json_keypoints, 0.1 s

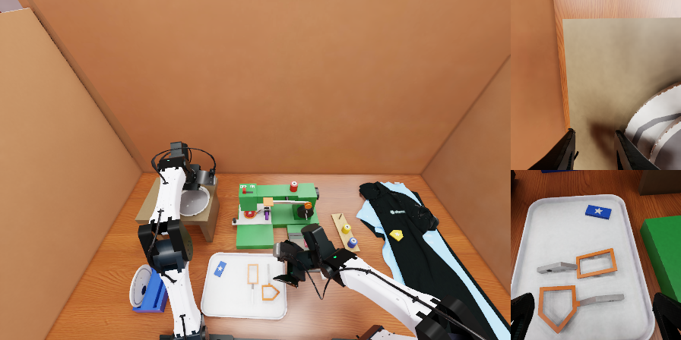R 218 10 136, 8 79 -61, 100 -9 0, 87. L 527 342 222, 51 0 -86, -86 0 -51, 30. Camera -41 52 863, 70 5 -71, 3 -100 -3
{"right": {"points": [209.2, -84.8, 209.2, 164.9, 14.5, 135.4, 271.6, 4.5, 135.8]}, "left": {"points": [465.2, 341.8, 325.0, 505.3, 342.1, 209.2, 548.1, 341.9, 234.6]}}

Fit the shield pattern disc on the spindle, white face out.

{"right": {"points": [209.2, -84.7, 209.3, 164.5, 14.6, 135.4, 271.9, 4.6, 135.8]}, "left": {"points": [451.5, 343.1, 323.7, 486.4, 343.8, 206.3, 530.1, 344.0, 229.7]}}
